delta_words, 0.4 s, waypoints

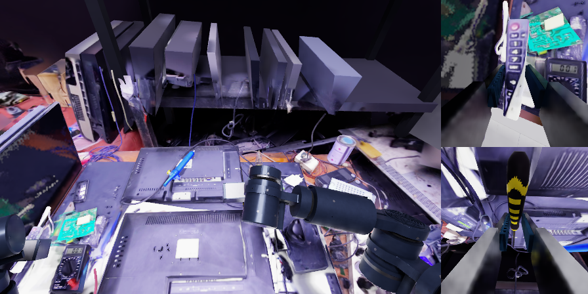R 77 610 395, -3 91 41, -100 0 -5, 16. L -538 587 228, -35 86 37, 94 31 17, 27. Base. Camera 719, -1 68 73, 100 1 0

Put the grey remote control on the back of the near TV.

R right 0 tipaway 0 close 15 L right 132 up 18 away 71 tipaway 3 cw 24 tipright 3 close 10 B500500500
